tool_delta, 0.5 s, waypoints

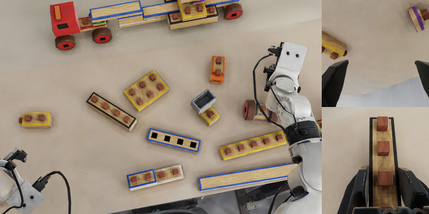R 294 876 387, 24 72 66, 95 -5 -29, 31. L -326 817 132, -27 92 29, -68 3 -73, 80. Camera 929, 0 95 32, 100 0 0

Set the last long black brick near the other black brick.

R508327393541495466469 L500500500500500500499
